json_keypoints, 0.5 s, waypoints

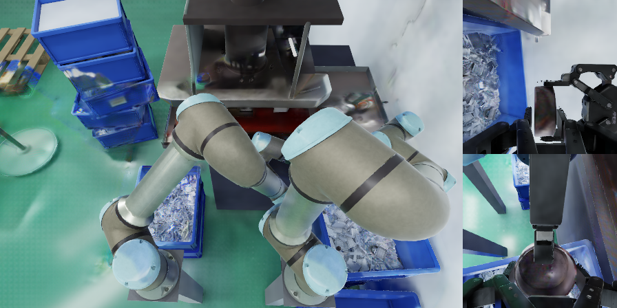R 377 -399 -38, 4 34 -94, 99 -13 0, 78. L 377 -370 -30, -12 -93 -35, -4 -34 94, 36. Camera -114 -21 837, 53 3 -85, 3 -100 -2
{"right": {"points": [372.6, -440.1, 74.6, 328.7, -393.2, -37.9, 425.7, -405.5, -38.4]}, "left": {"points": [391.5, -258.4, 11.2, 376.2, -379.7, -4.1, 378.4, -360.5, -56.6]}}

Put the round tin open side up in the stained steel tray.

{"right": {"points": [379.1, -445.5, 75.4, 355.8, -402.0, -37.6, 412.8, -410.0, -37.9]}, "left": {"points": [391.1, -217.2, 30.3, 376.4, -341.2, 20.6, 379.6, -315.6, -46.4]}}
